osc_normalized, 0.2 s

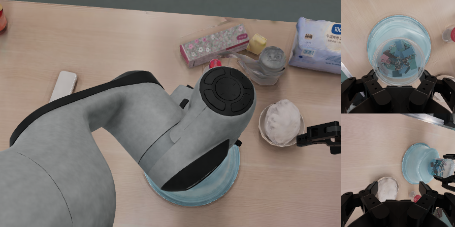R 320 -291 194, 1 47 -89, 1 89 47, 85. L 310 -75 143, 0 0 -100, 86 -51 -1, 79. Camera 142 -16 883, 31 2 -95, 6 -100 0

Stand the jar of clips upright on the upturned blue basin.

[0.000, 0.000, 0.000, 0.000, 0.000, 0.000, -0.99, 0.000, -0.001, -0.051, 0.000, 0.000, 0.000, 0.08]
